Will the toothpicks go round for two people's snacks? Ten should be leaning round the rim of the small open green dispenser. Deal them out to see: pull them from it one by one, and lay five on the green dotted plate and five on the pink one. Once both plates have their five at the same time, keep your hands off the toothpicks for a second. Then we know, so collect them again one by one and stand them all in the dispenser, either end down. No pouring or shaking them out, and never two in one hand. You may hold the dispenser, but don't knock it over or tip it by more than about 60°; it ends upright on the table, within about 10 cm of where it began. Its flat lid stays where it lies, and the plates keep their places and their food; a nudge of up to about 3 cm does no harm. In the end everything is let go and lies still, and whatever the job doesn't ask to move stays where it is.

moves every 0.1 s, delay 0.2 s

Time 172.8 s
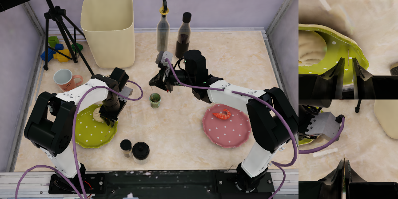C562 R498699373407527525525499597000 L459733343500600503589501455011

R503553498498500499500 L501510504
R504551498497500498500 L501505503
R504543498 L501503502
R504534498498500499500 L500503502
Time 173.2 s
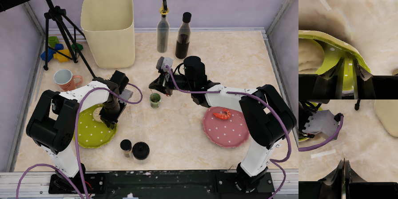C562 R498709373407527524525499597000 L459736343500600503589501455011

R505531497 L500503502
R505526497497500498500 L500503503
R505522497 L500503503
R505519498 L500503502
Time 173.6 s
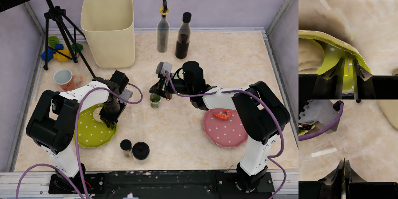C562 R498714372407527524525499597000 L459736343500600503589501455011

R505519498 L500503503
R505519498 L500503503
R504518497 L500503502
R503514497 L500503502
R501505498 L500503503
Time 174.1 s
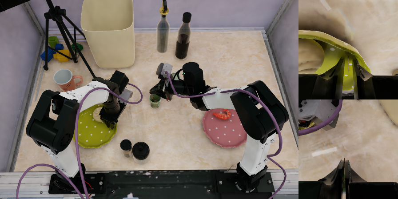C562 R500717372407529524526501597000 L459736343500600503589501455011

L500503503
R499496501 L500503502
R499497500 L500503502
R500498500 L500503503
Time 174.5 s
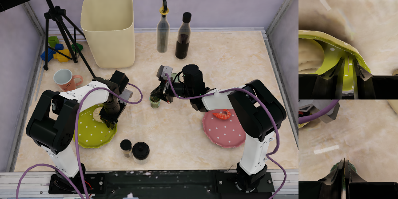C562 R500719372407530524525502597000 L459736343500600503589501455011

L500503503
R500499500501500500514 L500503503501499500489
R500499500501500500510 L500503503501499500489
R500499500501500500509 L500503503501500500494
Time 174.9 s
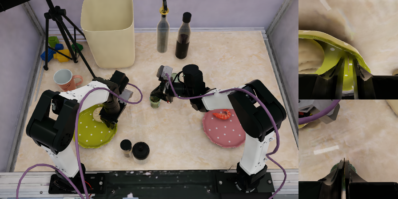C562 R500719372407529524525502597001 L459736342501600502589500455006

L499503503
L499503503
L499503503
L499503503
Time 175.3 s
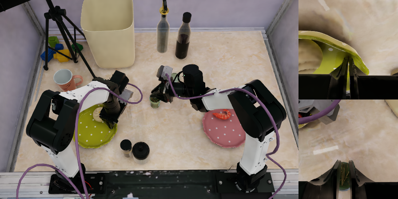C562 R500719372407529524525501597011 L459736342501600502589500455000

L499503503
R499492501501500501500 L499503503
R499487501503500502500 L499503503
R507483495499499498500 L497494498499500501500
R515479488495498493500 L494486494497500502500
R528473483493498489500 L499467497500502501500
R537472480492498486500 L504449501503504499500
R544475481492498485540 L520433514512509493500
R548481479491497484540 L533425525520514487500
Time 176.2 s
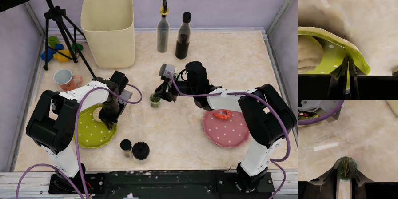C562 R506711369409535523525500597011 L458734341499600500589501455000

R546486479491497485530 L546426527526521482500
R543487480491498486500 L554429528528525479500
R532487484493498489500 L563433529531529474500
R523486489495499493500 L571431534534531469500
